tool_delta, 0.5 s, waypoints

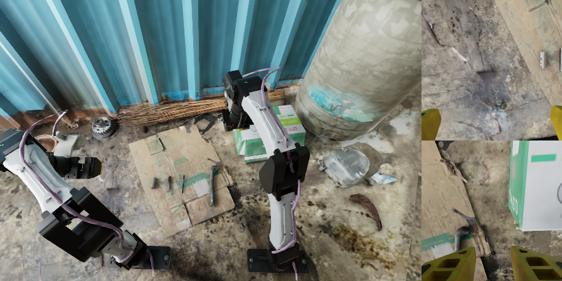R 106 657 505, -1 98 18, 99 -1 15, 31. L -387 643 320, 17 91 37, 98 -17 -3, 94. Camera 855, 2 82 56, 100 -3 0

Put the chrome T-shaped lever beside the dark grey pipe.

R547627511501510491499 L500500500500500500501
